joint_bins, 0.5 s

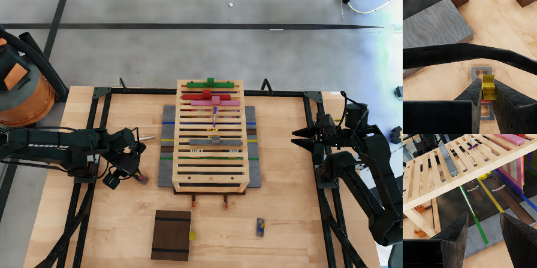R joints -75 19 29 -56 -57 -21, 72 -291 214, 18 91 -37, 90 -30 -31, 30. L joints 15 54 18 -28 23 39, -20 253 60, -29 -49 -82, -86 51 0, 8. Camera -297 12 1047, 41 1 -91, 2 -100 0

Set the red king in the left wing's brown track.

128 128 128 128 128 128 96 146 147 145 147 119 125 0
